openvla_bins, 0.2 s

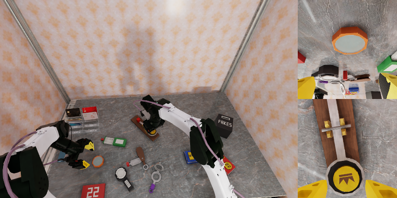R 19 166 850, -11 54 84, 82 -43 38, 43. L -294 285 725, 51 61 61, 2 -72 70, 71. Camera 800, -1 -69 -72

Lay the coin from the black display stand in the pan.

128 128 128 128 128 128 117 128 128 128 128 128 128 195
